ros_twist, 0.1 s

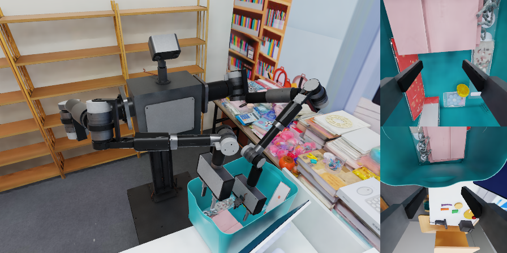R 510 14 298, 1 -15 -99, 100 10 0, 55. L 495 191 100, 1 -17 -98, -99 -11 1, 62. Base. Camera 986 -258 997, -76 32 -56, 39 92 0

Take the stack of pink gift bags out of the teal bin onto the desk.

right_twist: {linear: {x: -0.011, y: 0.109, z: -0.238}, angular: {x: 0.07, y: -0.03, z: 0.04}}
right_gripper: {position: 0.054}
left_twist: {linear: {x: 0.008, y: -0.014, z: 0.015}, angular: {x: 0.00, y: -0.04, z: -0.05}}
left_gripper: {position: 0.062}
cmd_vel: {linear: {x: 0.000, y: -0.001}, angular: {z: 0.02}}
